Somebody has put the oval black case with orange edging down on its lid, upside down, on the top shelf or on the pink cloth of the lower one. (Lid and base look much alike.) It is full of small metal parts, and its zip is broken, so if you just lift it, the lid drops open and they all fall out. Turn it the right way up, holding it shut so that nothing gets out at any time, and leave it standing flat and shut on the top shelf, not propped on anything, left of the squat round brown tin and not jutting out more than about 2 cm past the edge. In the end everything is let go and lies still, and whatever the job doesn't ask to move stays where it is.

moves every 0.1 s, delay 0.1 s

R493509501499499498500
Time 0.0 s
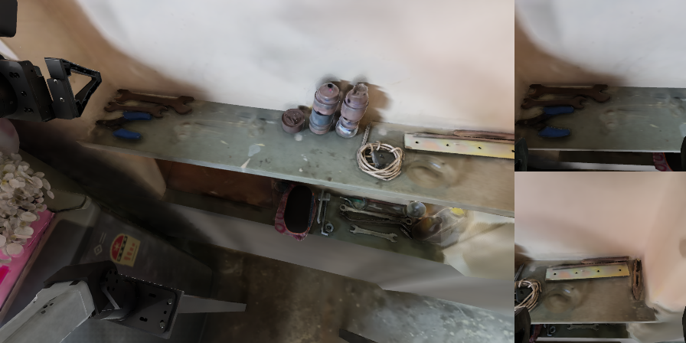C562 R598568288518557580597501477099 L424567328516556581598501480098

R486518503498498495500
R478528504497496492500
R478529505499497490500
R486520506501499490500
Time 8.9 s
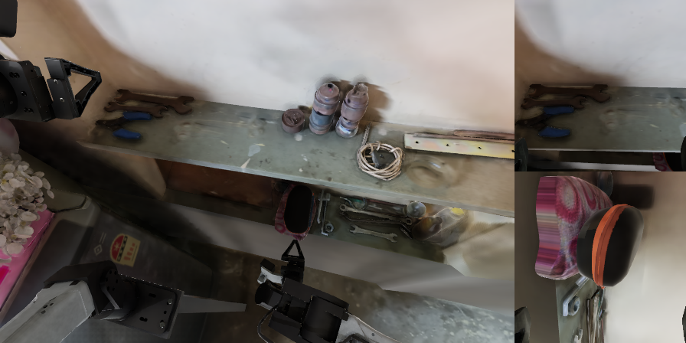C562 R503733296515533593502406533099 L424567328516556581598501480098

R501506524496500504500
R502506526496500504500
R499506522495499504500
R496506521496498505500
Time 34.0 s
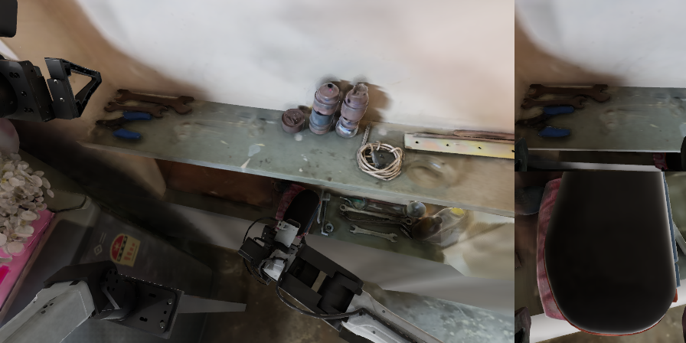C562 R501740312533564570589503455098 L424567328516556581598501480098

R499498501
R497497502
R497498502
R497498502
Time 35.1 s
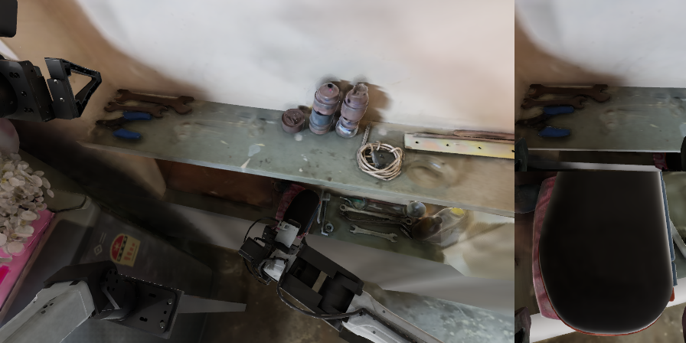C562 R501740313534564569589503454098 L424567328516556581598501480098

R510502516
R508502512
R505503508
R502503504
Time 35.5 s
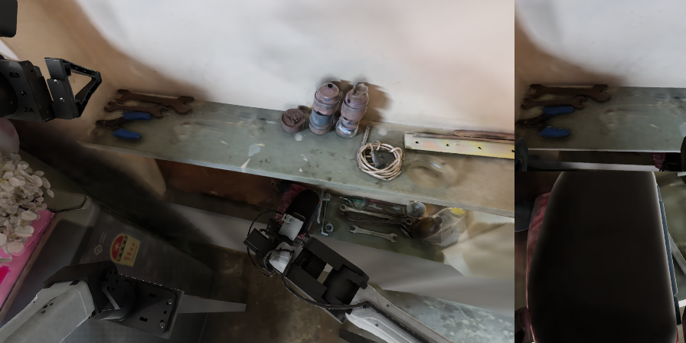C562 R504740318534564569588504453098 L424567328516556581598501480098

R501503501
R500503499499498499495
R500504499499498499495
R500503499499498499491
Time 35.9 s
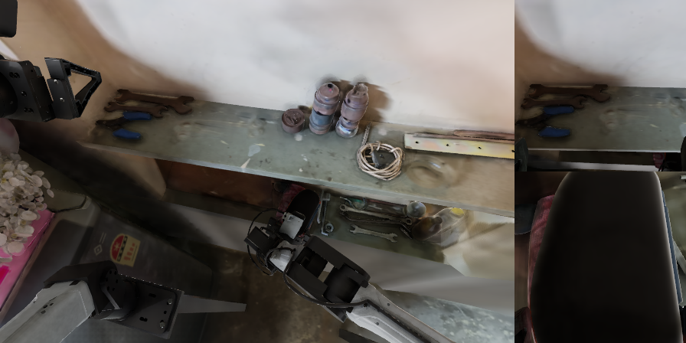C562 R504739319534564569589503454094 L424567328516556581598501480098

R499503499499499500491
R499502499500499500491
R499501499500499500494
R497500496500499500495
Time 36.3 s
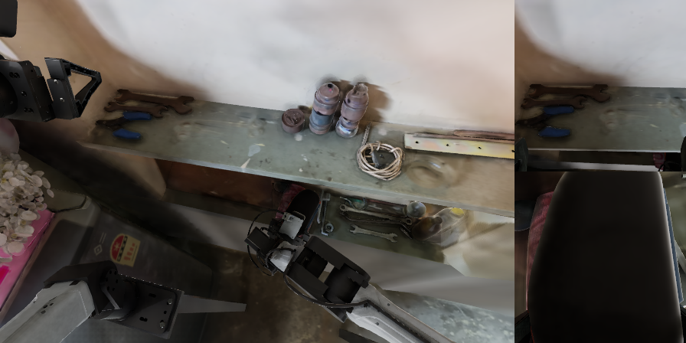C562 R504740319534564569589503454085 L424567328516556581598501480098

R495500493
R493500489501498500500
R492499485501498500506
R491499482
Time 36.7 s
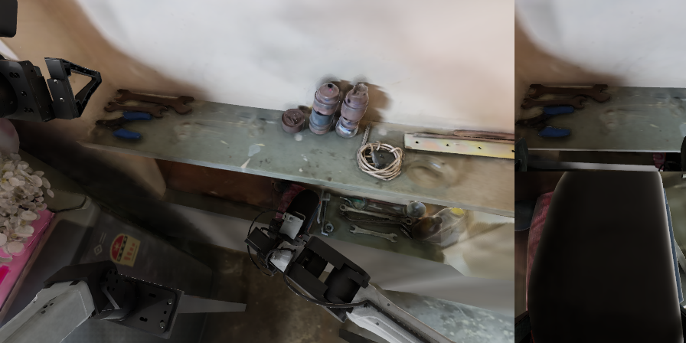C562 R504740319533563570589503455085 L424567328516556581598501480098

R489499481
R489499483
R489500485497498500500
R491500488497498500514
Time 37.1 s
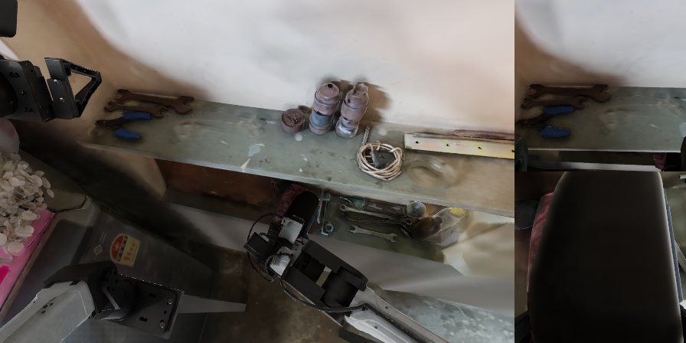C562 R504740316533561572589504455085 L424567328516556581598501480098

R491500489497498500500
R492499490498499500496
R495497494499500501491
R497496497500501501494
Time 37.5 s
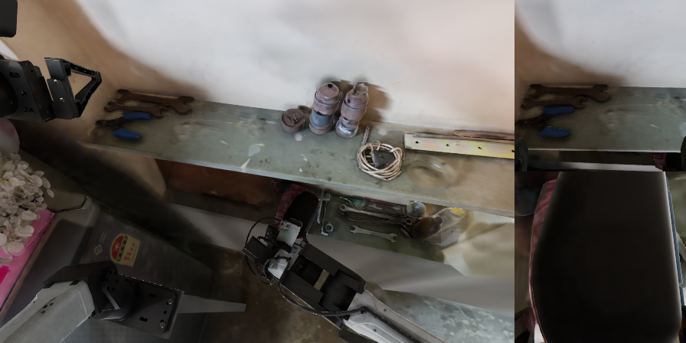C562 R502741313532563571590502457090 L424567328516556581598501480098

R498495500
R493492505
R493492506
R493492506
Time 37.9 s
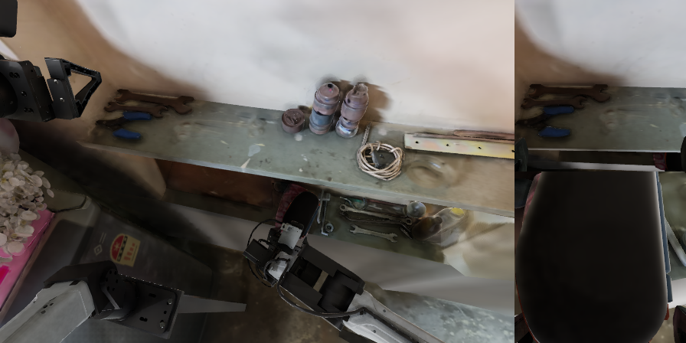C562 R503742312533564570590501456087 L424567328516556581598501480098

R494493505
R496495504501500500508
R499498502501500500508
R500500500501500500509
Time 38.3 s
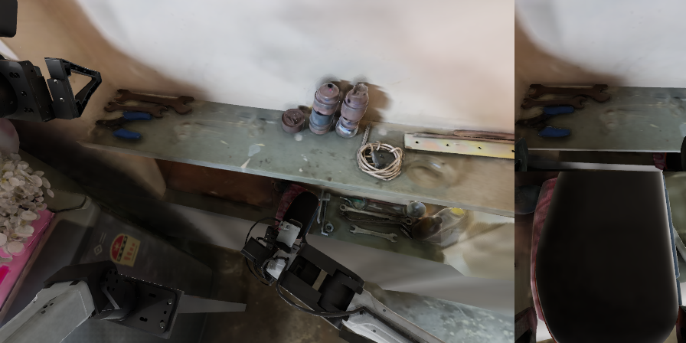C562 R502740313532563570590503456092 L424567328516556581598501480098

R500500499
R497499493503497498500
R493499486504495497500
R489498477508491495500
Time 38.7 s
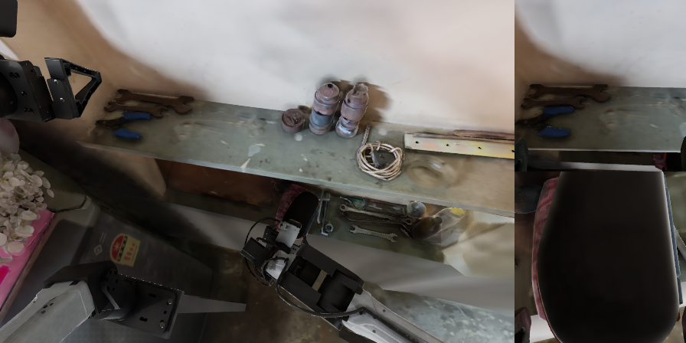C562 R501740311531563571591503458098 L424567328516556581598501480098

R488496474510489494500
R492495482509491495500
R494493487509491494500
R494492491509491494500
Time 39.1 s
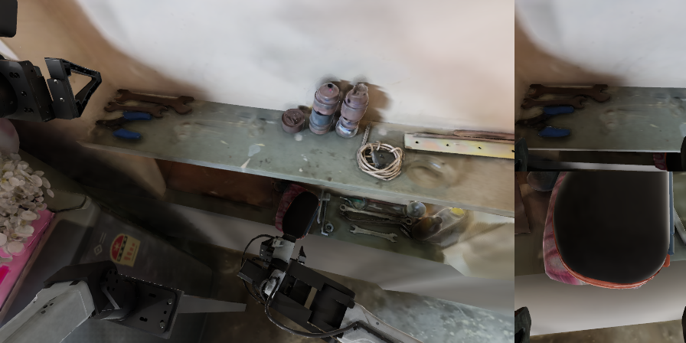C562 R497741302525557578595500469098 L424567328516556581598501480098

R495493491509490493500
R497494493507492495500
R498495497501485479500
R501496501495477463500
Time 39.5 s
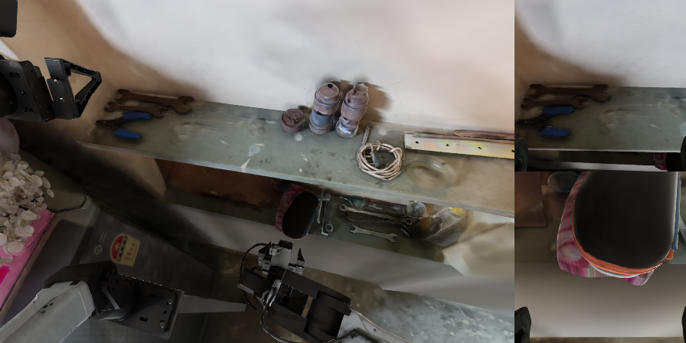C562 R496740299521552583598494479098 L424567328516556581598501480098

R502496503491470449500
R502497503489466442500
R503497502487464438500
R503498502487463436500
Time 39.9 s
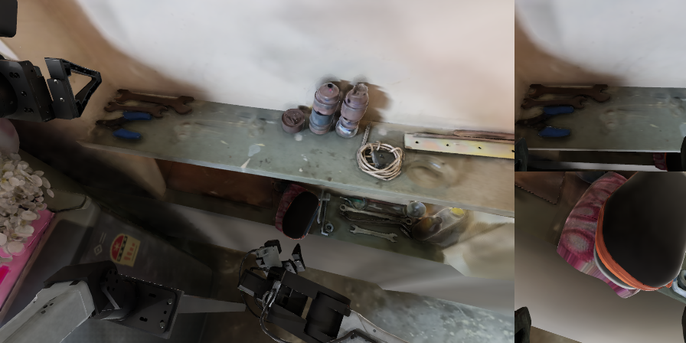C562 R495740300521552583584447512098 L424567328516556581598501480098

R503498502487463436500
R503498502487463437500
R505499505491472453500
R507500507495482469500
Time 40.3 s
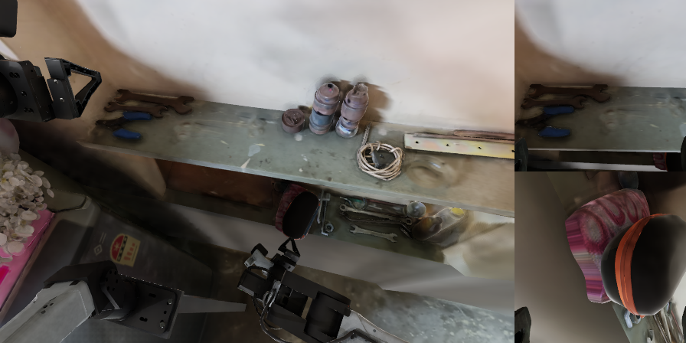C562 R495740300520551583533416543098 L424567328516556581598501480098

R508501509499489482500
R508502510501493490500
R512504510501495493500
R516506509501496494500
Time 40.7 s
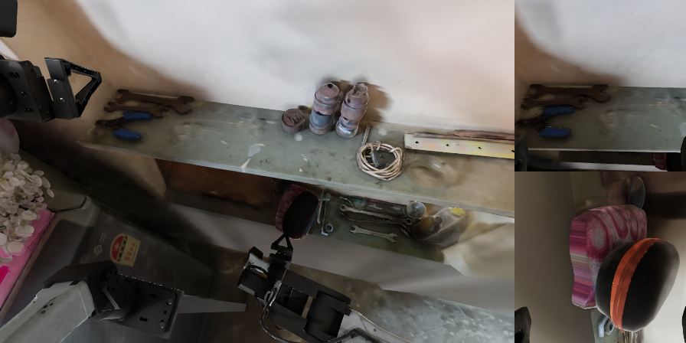C562 R494739301518550585518414547098 L424567328516556581598501480098

R516508505501497495500
R514508502500498496500
R513509499
R514510498
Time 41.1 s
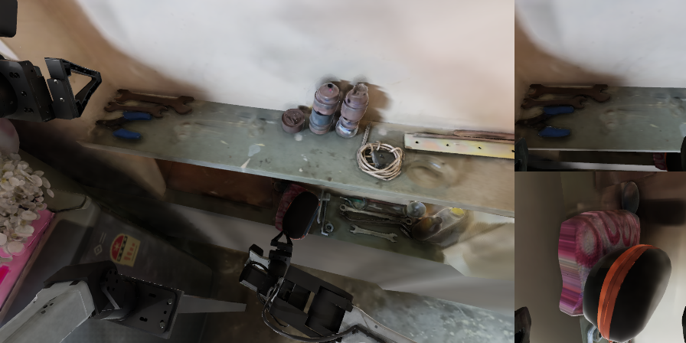C562 R494738304517548586514412546098 L424567328516556581598501480098

R515511497
R515511497
R515511497
R514511496
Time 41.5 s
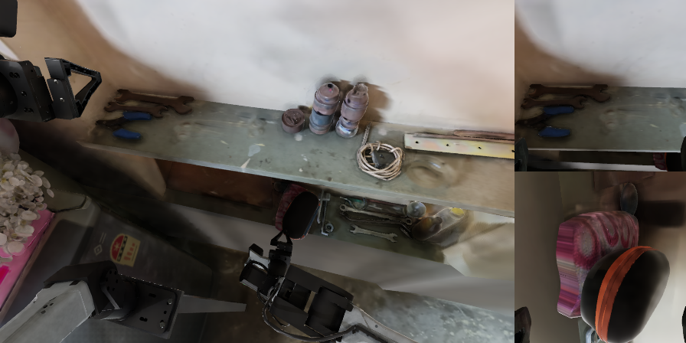C562 R495738304517548586514412546098 L424567328516556581598501480098

R510508496
R504504497
hold
R496498501
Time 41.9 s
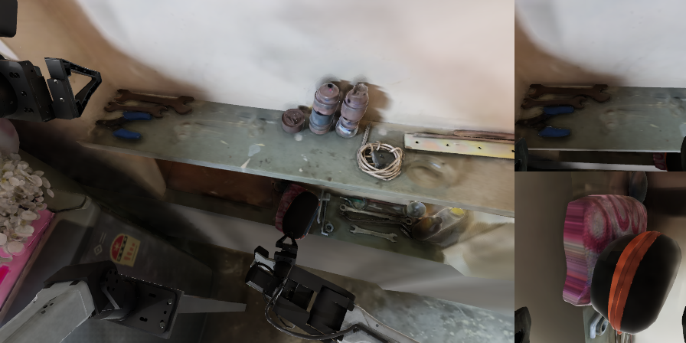C562 R499741303519548585511413547098 L424567328516556581598501480098

R497498501
R497498501
R497498501
R497499501
R497499501
R497499501
R497499501
R497499501
R502498512
R506497523501500500500
R508496533
R508496535501499499500
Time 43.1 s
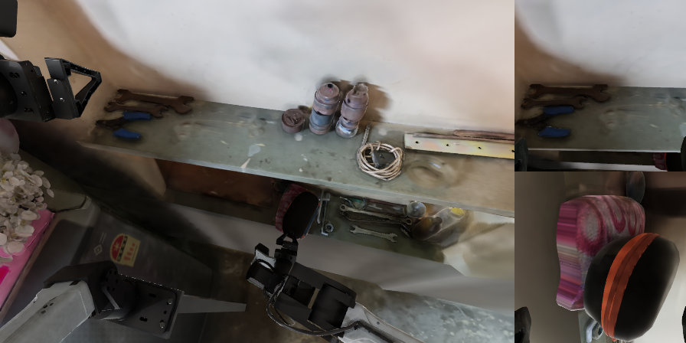C562 R500740308520548586512412546098 L424567328516556581598501480098

R504500523
R504503515500496498500
R505505511499497498500
R505505508499497499500
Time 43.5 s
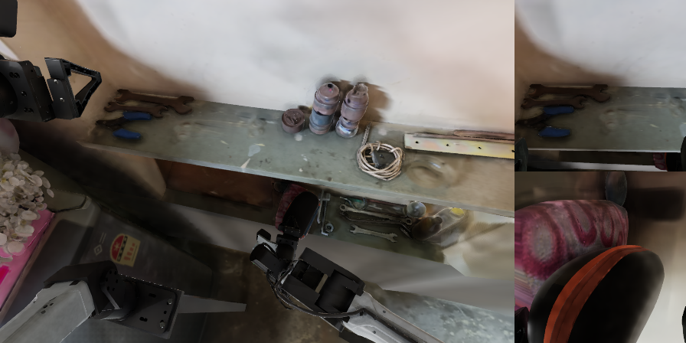C562 R501738316519547586512412545098 L424567328516556581598501480098

R504502507501498499500
R503498505503499499500
R502494502504499499500
R502490501506499498500
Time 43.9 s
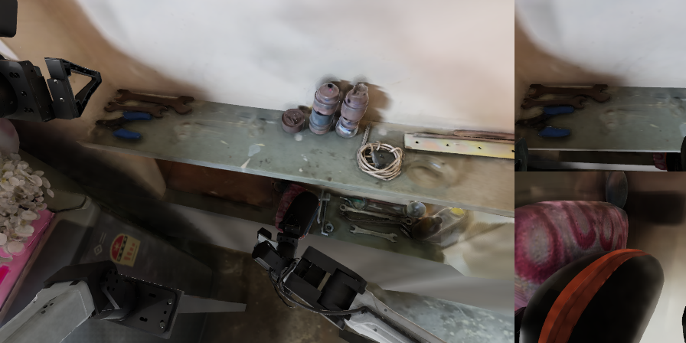C562 R501738318518546587510411545098 L424567328516556581598501480098

R502487500507500498500
R502484500508500497500
R502485501507501497500
R502486502507502498500
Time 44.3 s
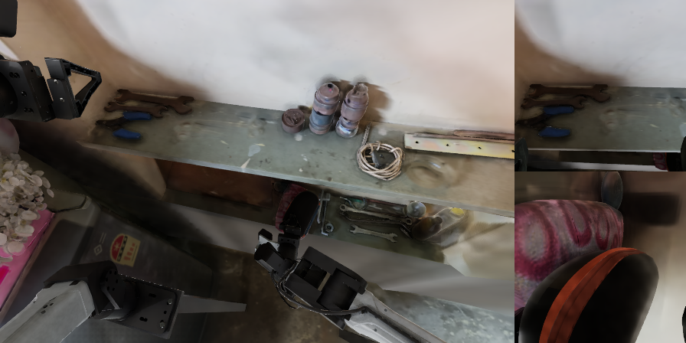C562 R502737317517544588508410543098 L424567328516556581598501480098

R500487503506502498500
R500487503505502499500
R500488503505503500500
R501488503505503500500
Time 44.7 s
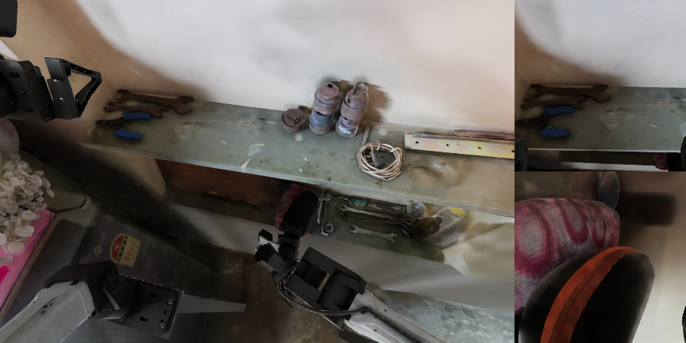C562 R502737317517542589507409542098 L424567328516556581598501480098

R499489504504502500500
R499491504503502500500
R498492504
R497493504
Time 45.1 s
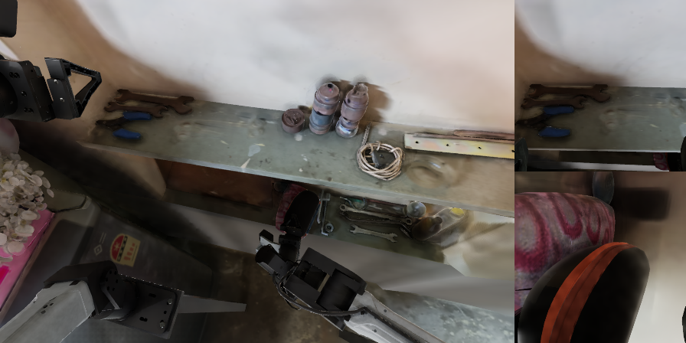C562 R503736317519540590506408539098 L424567328516556581598501480098

R496494504
R496495504
R496496503
R496497502
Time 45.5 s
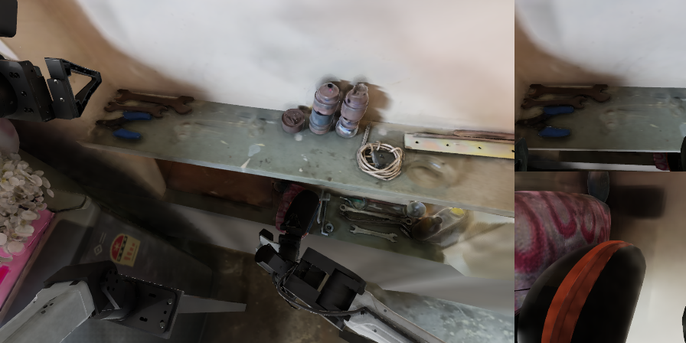C562 R503735318520539590506408538098 L424567328516556581598501480098

R497499501
hold
hold
hold
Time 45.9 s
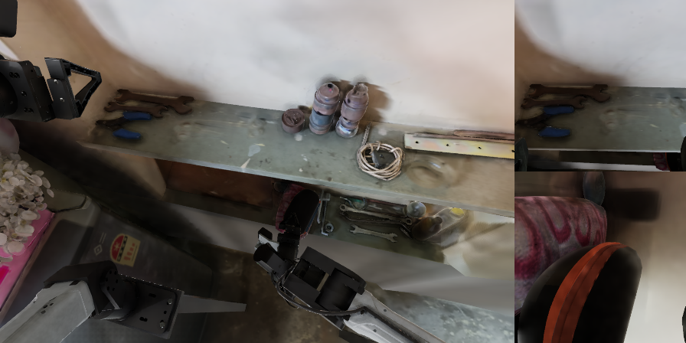C562 R503734318520538590507408538098 L424567328516556581598501480098

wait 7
R500495499504500501500
R501489498508500501500
R502484498511501502500
R505481497513502502500
R510485501510502502500
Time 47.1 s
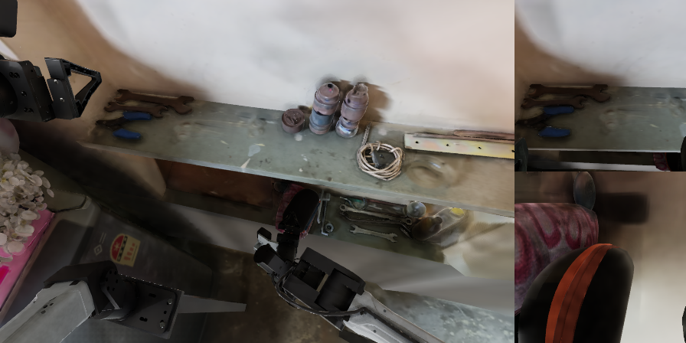C562 R501730319519533593509406532098 L424567328516556581598501480098

R513491504507502502500
R515497504504502501500
R514500505
R516503506500502500500
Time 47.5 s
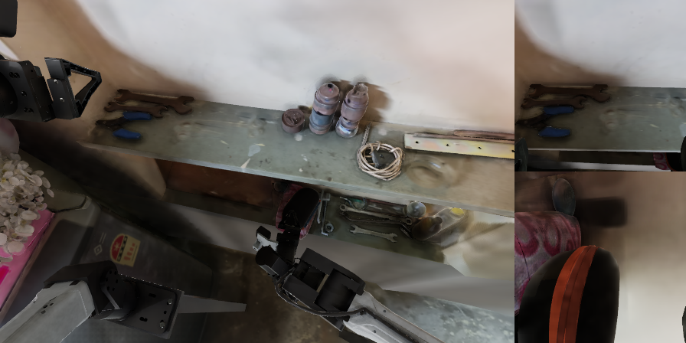C562 R501727320517528594512404526098 L424567328516556581598501480098

R517506506
R517507506
R514507505
R511507503
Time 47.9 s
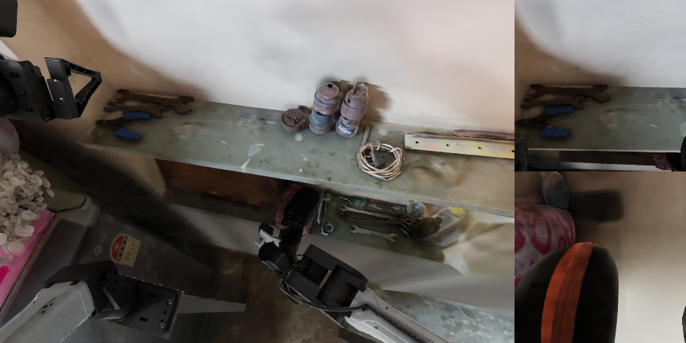C562 R504727322520528594512404526098 L424567328516556581598501480098

R509507501
R507507499
R507507499
R507507499
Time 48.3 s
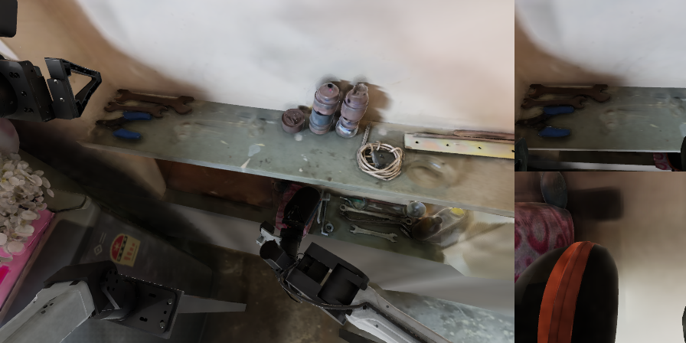C562 R504727323519528594512404526098 L424567328516556581598501480098

R507506499
R507507498
R507507496
R505506496
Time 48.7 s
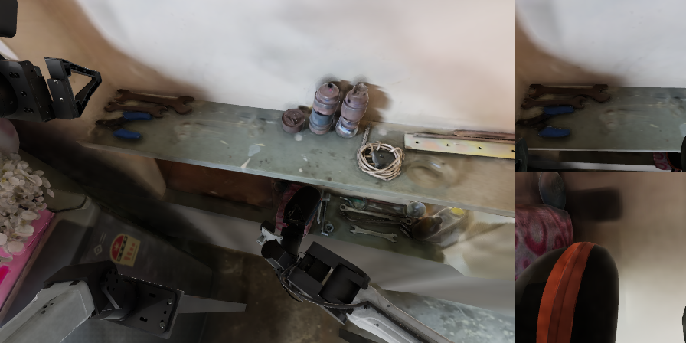C562 R505728323519528594512404526098 L424567328516556581598501480098

R503503498
hold
hold
hold
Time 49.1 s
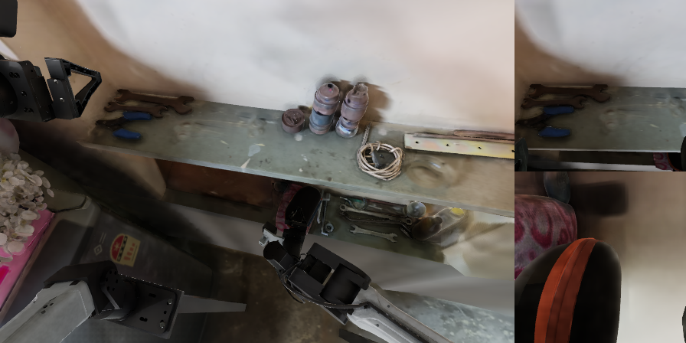C562 R506728322519529594512404527098 L424567328516556581598501480098

R502500505499500500500
R505500509
R507500513498500501500
R509499515
R505499511499500502487
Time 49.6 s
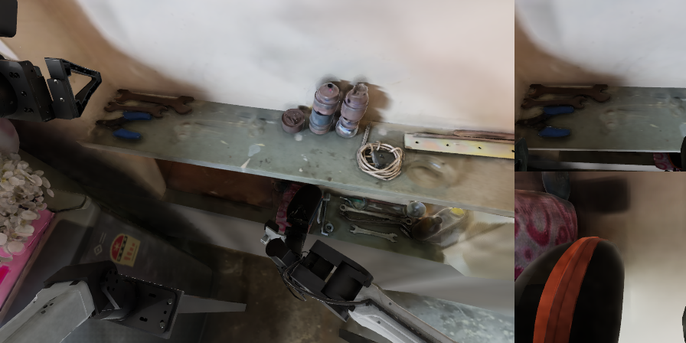C562 R509729325520530593512405528098 L424567328516556581598501480098

R500499506499500503487
R494499502500499504480
R493500500500499505486
R493500499500500505483
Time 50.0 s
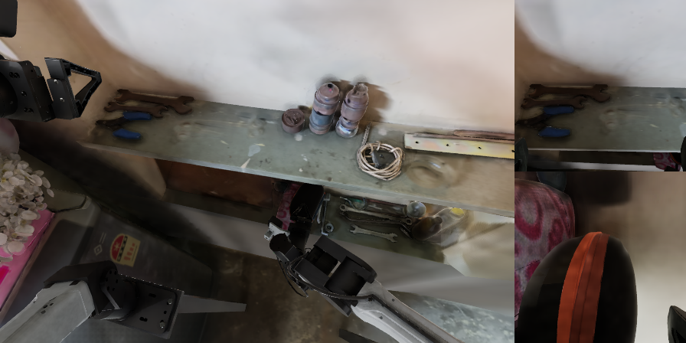C562 R511730327520531593514405529073 L424567328516556581598501480098

R493500499500500506490
R493499499499500505487
R493499499499500503491
R494498499499499502485
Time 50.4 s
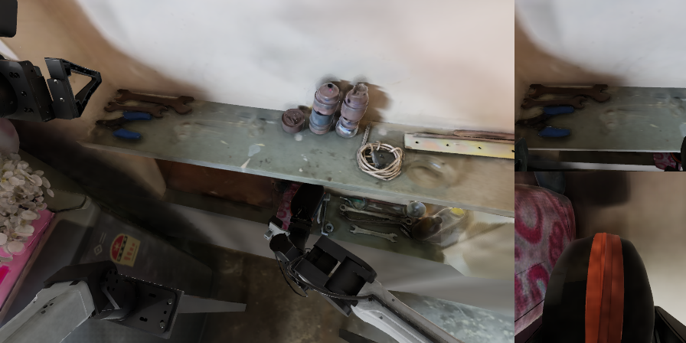C562 R511730326520531593518406528058 L424567328516556581598501480098

R494497499499499501487
R494493499500499500475
R494490498501499499476
R492483497502499498460
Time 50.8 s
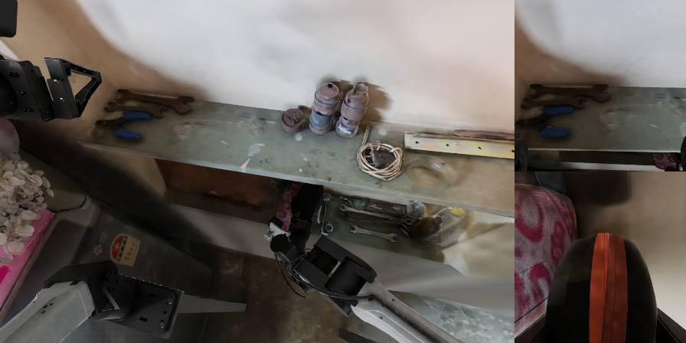C562 R511730326520532593518406528055 L424567328516556581598501480098

R491477496503499497460
R489471493504499496460
R486466492505499496490
R485467497506500498490
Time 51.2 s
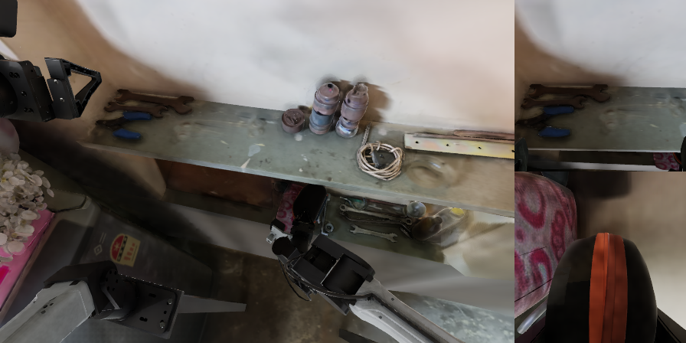C562 R513729322519533592512406531055 L424567328516556581598501480098

R484468505508501501490
R484469511509502504490
R485471511508503504490
R486472510508503504490
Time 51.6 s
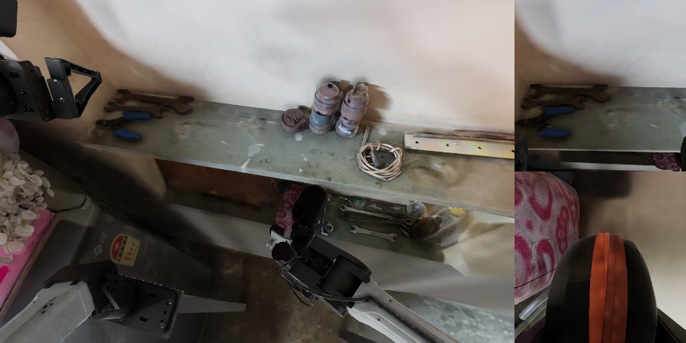C562 R512727320518532593510405531055 L424567328516556581598501480098

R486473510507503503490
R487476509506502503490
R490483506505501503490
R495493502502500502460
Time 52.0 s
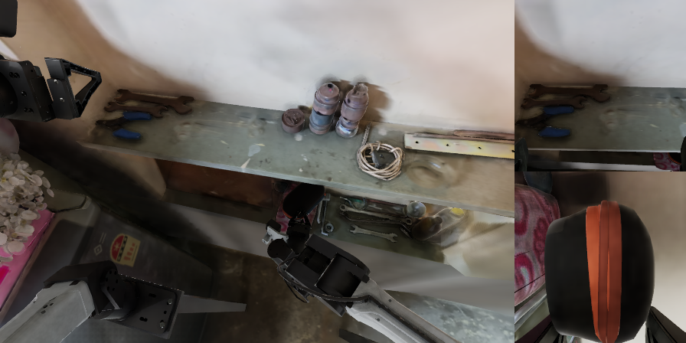C562 R509719324521525594514404523018 L424567328516556581598501480098

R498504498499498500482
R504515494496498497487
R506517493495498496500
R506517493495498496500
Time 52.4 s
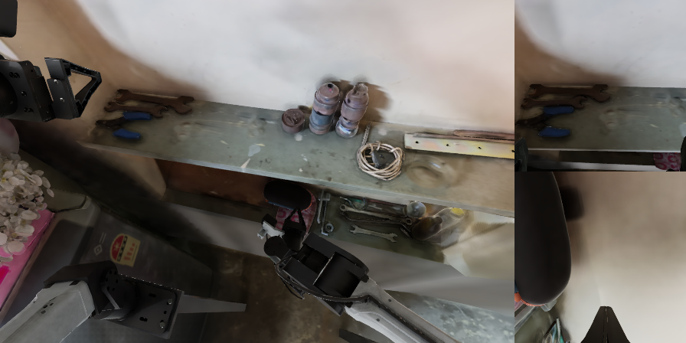C562 R507716325521523595517403520000 L424567328516556581598501480098

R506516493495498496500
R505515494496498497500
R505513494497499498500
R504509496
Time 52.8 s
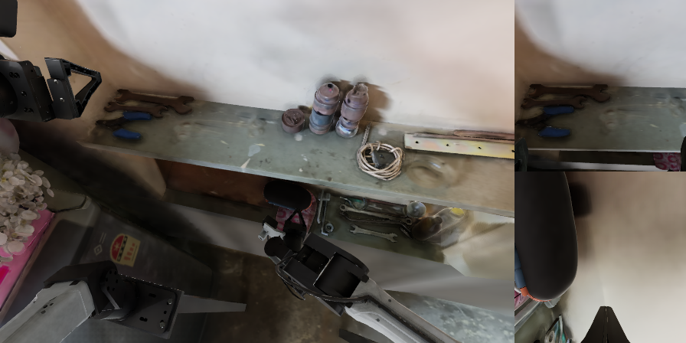C562 R508719324520525595514404523000 L424567328516556581598501480098

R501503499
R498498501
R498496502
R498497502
